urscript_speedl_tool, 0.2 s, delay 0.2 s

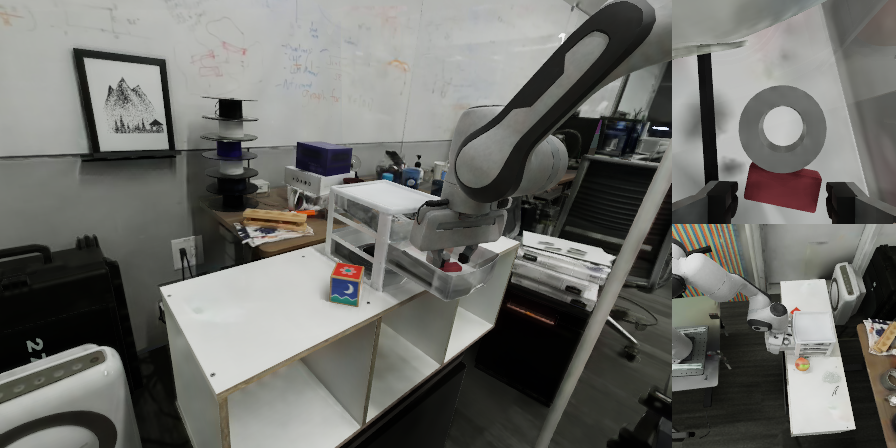R 251 286 575, 0 100 -1, 92 1 39, 50. Camera 668, 3 37 93, 100 -7 0

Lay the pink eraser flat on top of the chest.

speedl(in_tool([0.000, 0.001, 0.014, 0.00, 0.00, 0.00]), a=5)
rq_move(84)
